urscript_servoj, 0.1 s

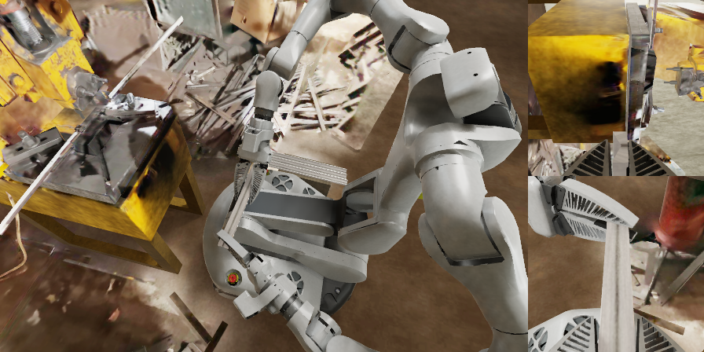R joints 17 -57 -122 -127 70 -20 17, 396 75 -82, 5 73 -68, 100 -6 0, 36. L joints 137 36 -18 -118 -118 26 -22, 417 215 -74, 85 -52 -1, 0 -1 100, 15. Camera 236 479 656, 14 -55 -82, -97 -24 0
servoj([0.3006, -0.9960, -2.1233, -2.2146, 1.2149, -0.3522, 0.2894]) # right
rq_move(178) # right
servoj([2.3934, 0.6309, -0.3203, -2.0641, -2.0656, 0.4588, -0.3794]) # left
rq_move(224) # left

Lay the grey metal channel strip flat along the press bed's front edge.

servoj([0.3034, -0.9986, -2.1221, -2.2189, 1.2161, -0.3551, 0.2895]) # right
rq_move(132) # right
servoj([2.3959, 0.6313, -0.3215, -2.0666, -2.0676, 0.4616, -0.3800]) # left
rq_move(255) # left
